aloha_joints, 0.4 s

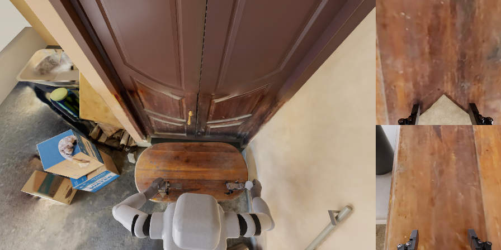R joints 0 40 -24 -48 -13 -39 57, 224 -298 47, 0 64 -77, 100 0 0, 70. L joints -14 41 70 -81 17 32 -38, 233 209 15, 0 -10 -100, -100 0 0, 70. Camera 59 23 1519, 48 0 -88, -1 -100 -1
[-0.242, 0.713, 1.213, -1.416, 0.292, 0.561, -0.655, 1.00, -0.003, 0.698, -0.421, -0.839, -0.231, -0.682, 0.990, 1.00]

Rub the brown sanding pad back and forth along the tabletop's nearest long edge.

[-0.197, 0.797, 1.152, -1.410, 0.294, 0.465, -0.654, 1.00, -0.003, 0.698, -0.421, -0.839, -0.231, -0.682, 0.990, 1.00]
